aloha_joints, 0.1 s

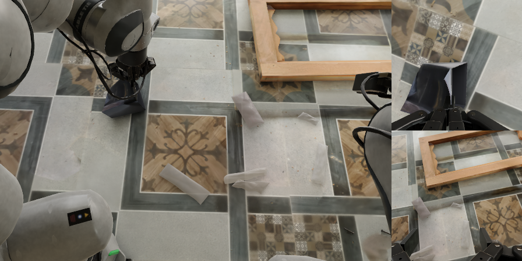R joints -2 -64 -8 -163 -5 128 -6, 351 -295 403, 50 -1 -87, -2 -100 0, 88. L joints 29 11 -30 -138 21 141 -48, 468 245 97, -8 13 -99, 49 -86 -15, 3. Camera 3 -2 862, 41 5 -91, 18 -98 3
[0.498, 0.197, -0.518, -2.415, 0.361, 2.466, -0.838, 0.03, -0.041, -1.126, -0.143, -2.843, -0.087, 2.237, -0.097, 0.99]

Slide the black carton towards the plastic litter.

[0.468, 0.133, -0.583, -2.504, 0.393, 2.522, -0.646, 0.00, -0.041, -1.126, -0.143, -2.843, -0.087, 2.237, -0.097, 1.00]
